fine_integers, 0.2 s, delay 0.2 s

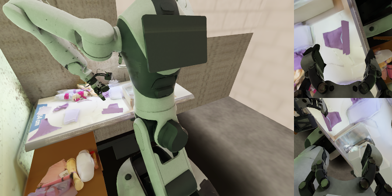R 305 51 327, 14 26 -96, 79 -60 -5, 90. L 240 210 140, -21 -48 -85, -92 40 0, 98. Camera -576 353 629, 73 -41 -55, -49 -87 0
30538,5117,32702,-26410,-12960,-3592,8960,23977,20963,14018,14486,-22188,4058,9841

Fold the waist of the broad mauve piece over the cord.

30559,5113,32677,-26425,-12962,-3586,9008,23977,20762,14118,14475,-22148,4120,9955
